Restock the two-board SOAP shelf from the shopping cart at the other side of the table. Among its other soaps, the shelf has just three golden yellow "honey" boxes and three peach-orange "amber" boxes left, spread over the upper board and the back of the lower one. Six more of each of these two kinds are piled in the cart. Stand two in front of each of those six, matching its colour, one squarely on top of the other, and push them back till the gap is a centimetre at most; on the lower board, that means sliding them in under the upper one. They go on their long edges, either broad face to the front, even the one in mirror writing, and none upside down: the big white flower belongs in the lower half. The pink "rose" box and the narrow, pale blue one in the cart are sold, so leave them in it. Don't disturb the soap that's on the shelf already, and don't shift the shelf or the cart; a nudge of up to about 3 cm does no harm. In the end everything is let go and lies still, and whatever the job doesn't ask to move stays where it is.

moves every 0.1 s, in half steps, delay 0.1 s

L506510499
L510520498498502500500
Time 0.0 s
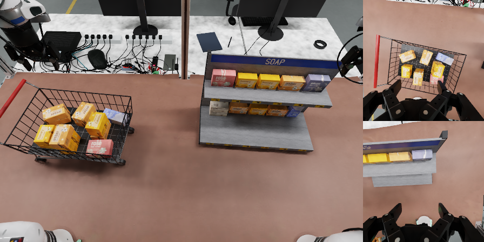C558 R648630375500600493599499488089e636586267 L378632385498600495600503508089e372586273

L522538496498504500500
L530552497498506498500
L536562498498508498500
L540566495498508498500
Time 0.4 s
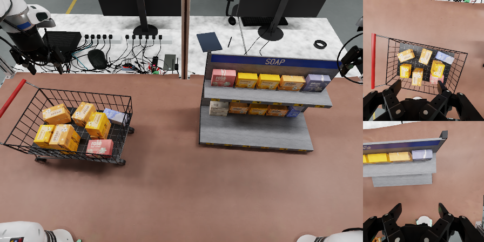C558 R648630375500600493599499488089e636586267 L380638385497600492600503506089e372586273

L542566494498508498500
L544564494498508498500
L544564494497508496500
L542564494497506496500
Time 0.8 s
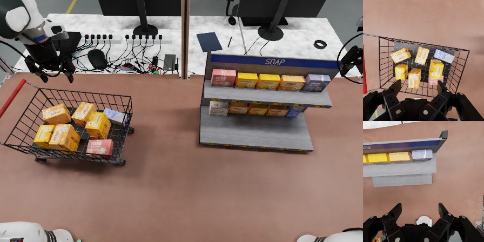C558 R648630375500600493599499488089e636586267 L385648384497599490600504502089e373586273

L542564494497506496500
L544564494499506496500
L546564496499506496500
L548564493497506494500
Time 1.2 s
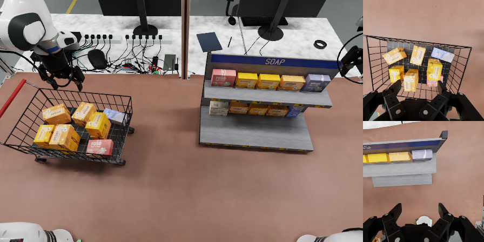C558 R648630375500600493599499488089e636586267 L390658383496599488600504498089e374586274

L548564493497506494500
L548566495497506494500
L546566496497506494500
L546564496497506494500
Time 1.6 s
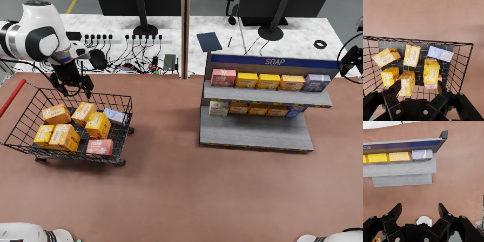C558 R648630375500600493599499488089e636586267 L395668382496599485600503494089e374587275

L536544498499504494500
L534538498
L532532498499502494500
L530530499
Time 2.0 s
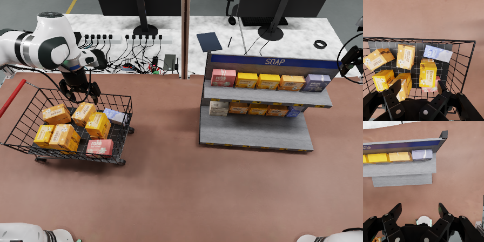C558 R648630375500600493599499488089e636586267 L399676381496599484600502491089e375587278

L528524499
L527520501
L524518500501500496500
L524518500
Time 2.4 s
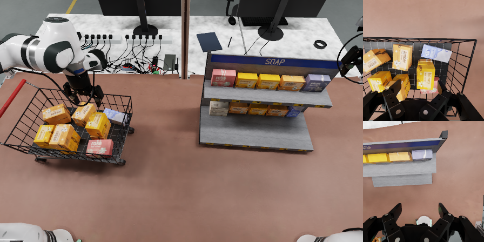C558 R648630375500600493599499488089e636586267 L401679381496598483599502490089e375588279

L524518500499500496500
L522514500
L521514502
L521514502
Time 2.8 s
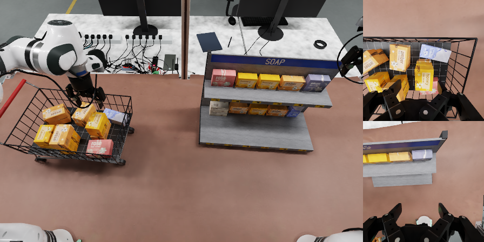C558 R648630375500600493599499488089e636586267 L402682380496598482599502489089e375588279

L521510502
L518506501
L516502501
L514502501
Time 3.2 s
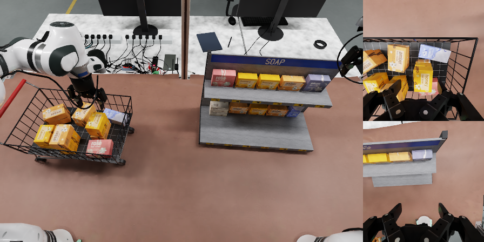C558 R648630375500600493599499488089e636586267 L403683381496598482599501488089e376588280

L514502501
L514502501
L514502501
L514500501
L512500500
L508500501
L506500499
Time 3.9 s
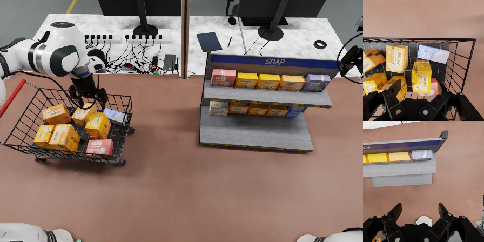C558 R648630375500600493599499488089e636586267 L404683381497598482599501489089e376588280

L504500499
L504500499
L504500499
L504500499
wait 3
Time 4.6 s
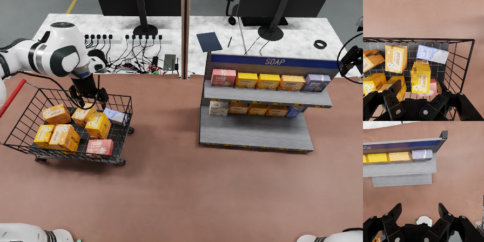C558 R648630375500600493599499488089e636586267 L405683381498598482599500489089e376588280

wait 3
L500508498
L499518496500502500500
L499534494
L497548492
L497554492
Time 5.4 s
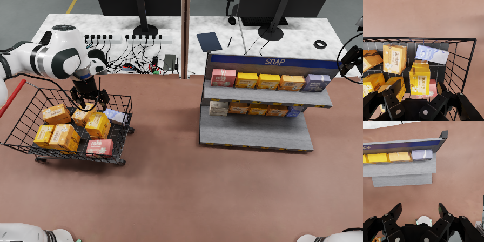C558 R648630375500600493599499488089e636586267 L405686380498598483599500489089e376588280

L497554492
L497550492
L497546494
L497542496
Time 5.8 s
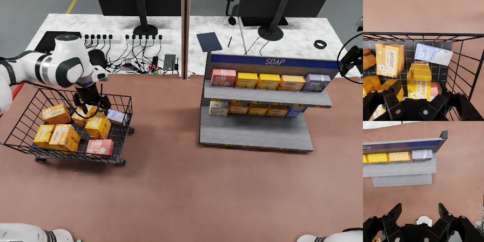C558 R648630375500600493599499488089e636586267 L405694379498598483599500489089e376588281

L498540498
L498534498
L498528500
L498518502
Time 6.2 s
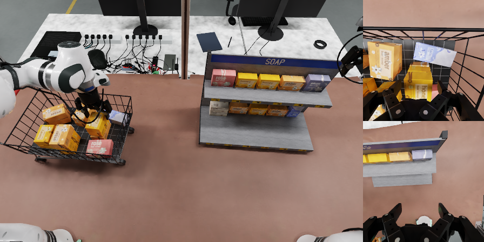C558 R648630375500600493599499488089e636586267 L405699378499598482599500489089e376589281

L499510504
L499506504
L499504504
L499504504500504502460
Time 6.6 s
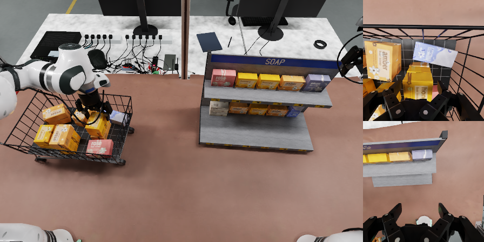C558 R648630375500600493599499488089e636586267 L405700377499598482599499489089e376589282

L499504504500504502460
L497504505500502502460
L497504505500502502460
L497504505500502502460
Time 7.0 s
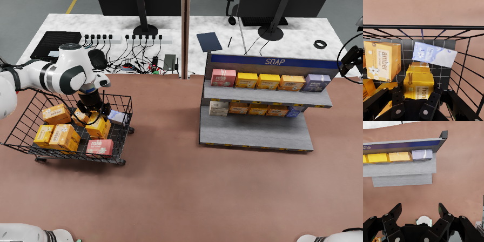C558 R648630375500600493599499488089e636586267 L405700377499598483599499489063e376589282

L497504505500502502460
L497504505500502502460
L497504505
L497504505
L497502505
L497502505
L495502505
L495502505
L495502505
L497502505
L497480509
L498456513
L508432513502500500490
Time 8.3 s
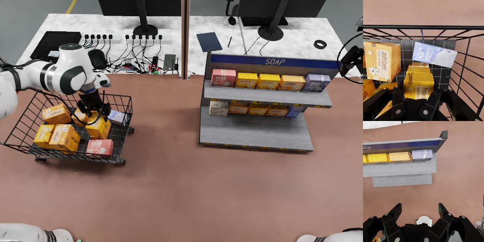C558 R648630375500600493599499488089e636586267 L405700378499599483599499489063e376589282

L520414509502498498490
L534412498501494496490
L548418485503490495490
L548432475503488493490
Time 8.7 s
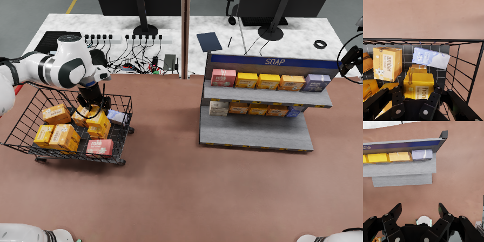C558 R648630375500600493599499488089e636586267 L408693382499599486599499489063e376589281

L545444469501488492490
L535454469499490492490
L527460469499492494490
L521466470497492494490
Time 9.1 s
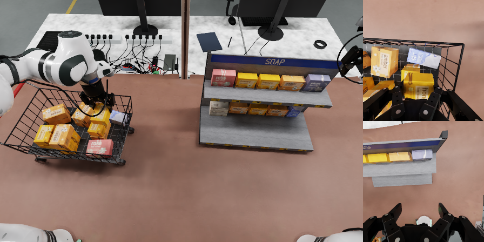C558 R648630375500600493599499488089e636586267 L414688381501599489600498493063e377588279

L523466469497492494490
L523466471499494494490
L525464471499494494490
L521464472499494494490
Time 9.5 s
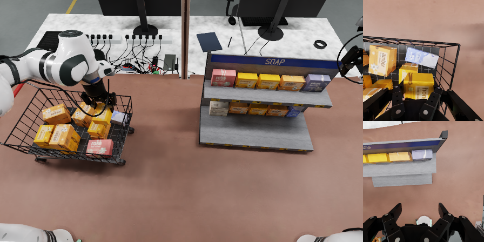C558 R648630375500600493599499488089e636586267 L416687381502599489600497495063e377588278

L515468473499494494490
L511470474499496494490
L508472474497496494490
L508474474497496496490
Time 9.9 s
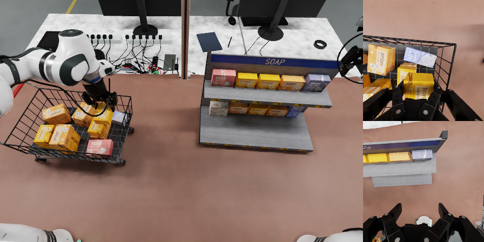C558 R648630375500600493599499488089e636586267 L417686380503599489600496496063e377587278

L508474474
L508474474
L508474474
L508474474
L504476477
L501482482
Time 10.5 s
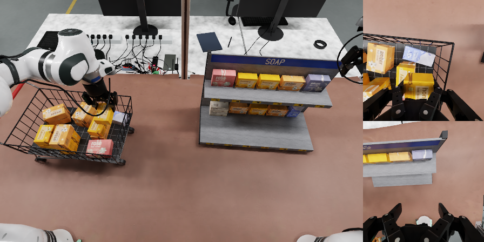C558 R648630375500600493599499488089e636586267 L418685379504599489600495497063e377587277

L496492489
L495500493
L495506495
L495504497
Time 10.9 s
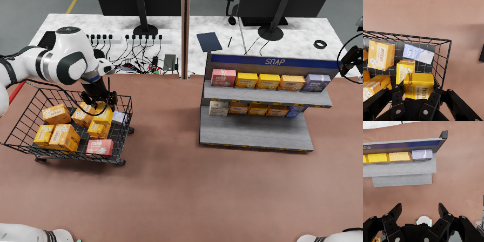C558 R648630375500600493599499488089e636586267 L419683378504599489600495498063e377587275

L498502498
hold
hold
R487504498498506500479 L509496496501498496490
R475506496494512503479 L519490494503496495490
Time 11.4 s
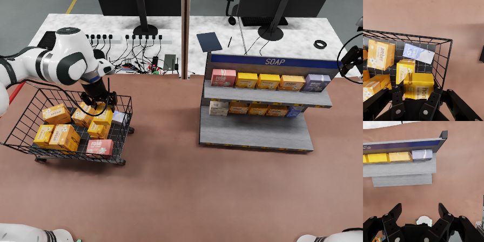C558 R648630375500600493599499488088e636586267 L419683377505599488600495498063e377587275

R454512494491524504480 L537484491505492493490
R433518492487532506500 L553478490509488492490
R419520490485536509500 L565478488511486492490
R415520489483538509500 L571478489513484492490
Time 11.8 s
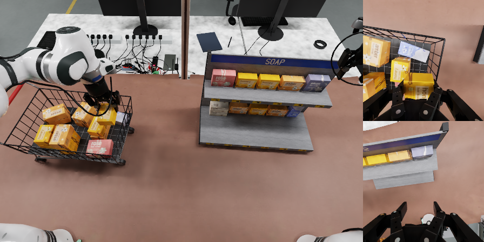C558 R643632375498599489597499478068e635586268 L424681376509599489600491502063e378586273

R415520489483540509500 L573482489512484490490
R415518489481542509500 L575486488512484490490
R415516489481542509500 L575490490512484490490
R417516489481542509500 L575494490512484490490
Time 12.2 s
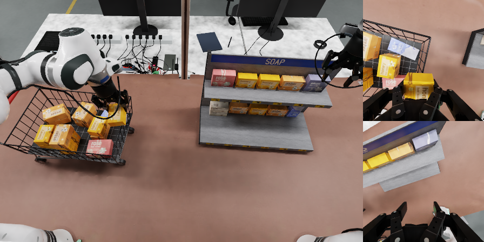C558 R631636373492598482591500459068e634587270 L435677373514599495599486510063e379585269

R417516489483540509500 L577496490510484488490
R417516489483540509500 L577498490510484488490
R414516487481542509500 L577498490510484488490
R414518485481542509500 L577496490512484488490
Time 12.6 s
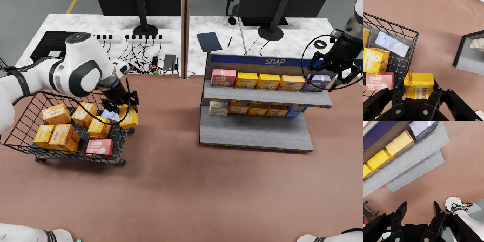C558 R619639372484596477581499441068e633588272 L447677371520598499597481518063e380585267

R416518485481542509500 L577496490512486488490
R416518485481542509500 L577494488510486488490
R416518487483542509500 L577494488510484488490
R415520491485542509500 L577494490510484488490
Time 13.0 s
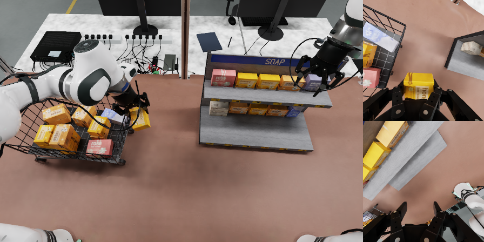C558 R608642370476593472567495426068e633588272 L459677369525597505594475524063e381585265

R415520491485542509500 L579494490510484486490
R414518487483542509500 L579494490510486486490
R414516485483540507500 L581496489510486486490
R416516483483540507500 L582496491507486484490
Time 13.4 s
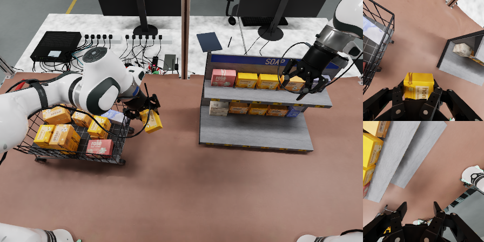C558 R596645369467590470552490415068e632588272 L470676366530595510590468531063e382585265

R416514483481540506500 L584496491507486484490
R416514483479540506500 L586498493507486484490
R416512483478538504500 L588500494507486482490
R416514483476538504500 L591502496507486482490
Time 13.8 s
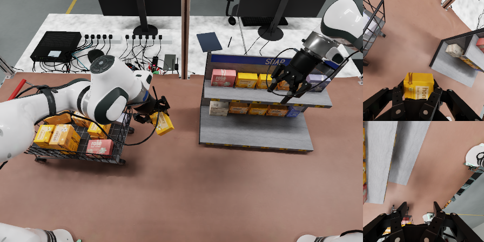C558 R584649368460586468535482408068e631588272 L481675363535592516585462536063e383585264

R416514485474536503500 L591504498505486485490
R416516487472536503500 L589506500505488485490
R417516491470534503500 L580506504506490487490
R415518493468534502500 L572506507506492489490
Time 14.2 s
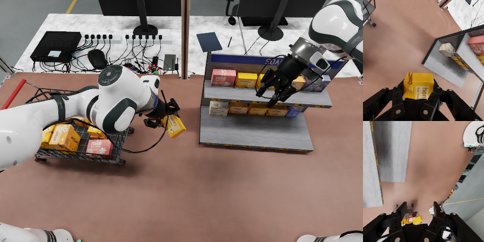C558 R572651365454582464519470407068e629588273 L492674360540589521578455543063e385585264

R414518495468532502500 L559506512505494493490
R414518495468532502500 L551506513505496495490
R412518496468532502500 L539504515505500495490
R414516495468532502500 L534502518506502497490
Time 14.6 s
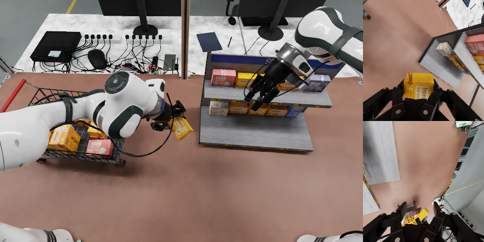C558 R561654363449576459505455411068e627589276 L497674358542588523575452546063e386586266

R413516493468532502500 L530500519
R415516493468534502500 L528500517
R415516493465534500500 L528500517
R415516493465534500500 L528500517
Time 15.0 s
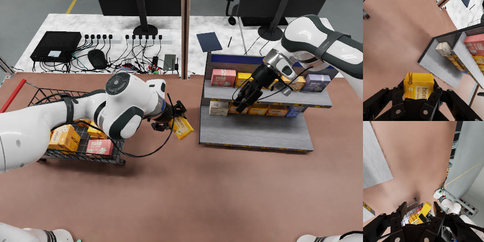C558 R549658362443569456491442419068e625591279 L497674359542588524575452546063e386586266

R415514493465532500500 L528500517
R413514493466532502500 L528500517
R413514493466532502500 L527502515
R417514493468532502500 L521502513
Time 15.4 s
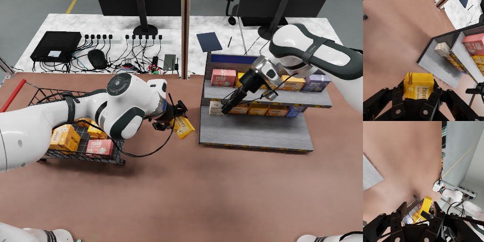C558 R537661360436562454479429432068e623592281 L499674359543587525575451544063e386586267

R440510495476524500500 L510502510
R446508495478522500500 L503500508
R451502497480520502500 L499498506
R451502499480520502500 L499496506
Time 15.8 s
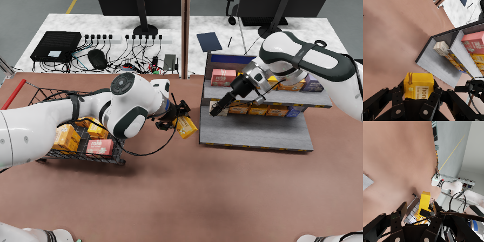C558 R528664359432557454472422444068e621593283 L501675360543587524575450544063e387587270

R461500499484516503500 L497496505
R463500499486514502500 L497496505
R467500500488514502500 L497496505
R467500500488514502500 L497496505
